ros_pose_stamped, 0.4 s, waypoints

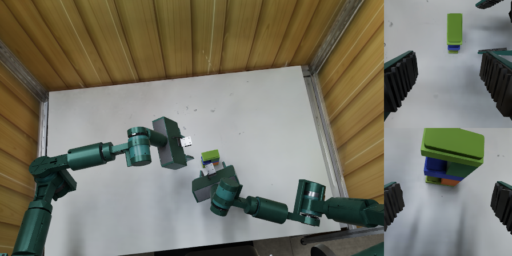R 341 -57 124, 57 -5 -82, 22 -95 21, 80. L 400 29 222, 6 -44 -90, -99 -12 -1, 58. Camera 47 33 1385, 35 -2 -94, -11 -99 -2
right_pose: {position: {x: 0.3411, y: -0.0571, z: 0.1242}, orientation: {x: 0.944, y: 0.137, z: 0.292, w: 0.069}}
right_gripper: {position: 0.0799}
left_pose: {position: {x: 0.3996, y: 0.0295, z: 0.2221}, orientation: {x: 0.728, y: -0.647, z: 0.174, w: 0.146}}
left_gripper: {position: 0.0583}

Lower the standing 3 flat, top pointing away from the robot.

right_pose: {position: {x: 0.3447, y: -0.0620, z: 0.0956}, orientation: {x: 0.910, y: 0.079, z: 0.400, w: 0.076}}
right_gripper: {position: 0.0800}
left_pose: {position: {x: 0.3974, y: 0.0303, z: 0.2190}, orientation: {x: 0.729, y: -0.646, z: 0.173, w: 0.147}}
left_gripper: {position: 0.0581}
